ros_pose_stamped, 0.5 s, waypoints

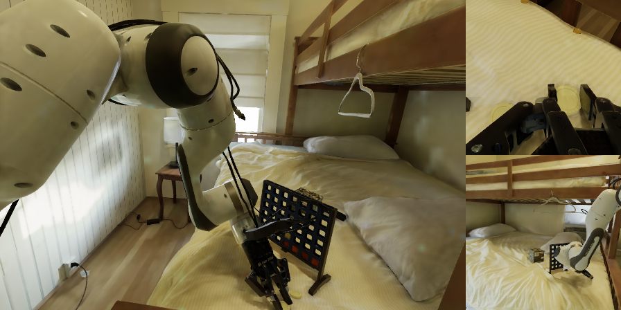R 483 -197 131, -35 -71 -61, -91 42 3, 30. Camera 32 -293 640, 83 48 -28, 51 -86 4
pose: {position: {x: 0.4827, y: -0.1970, z: 0.1314}, orientation: {x: 0.490, y: -0.752, z: 0.225, w: 0.380}}
gripper: {position: 0.0301}

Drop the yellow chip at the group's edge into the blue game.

pose: {position: {x: 0.5319, y: -0.1883, z: 0.2281}, orientation: {x: 0.321, y: -0.910, z: 0.186, w: 0.186}}
gripper: {position: 0.0000}
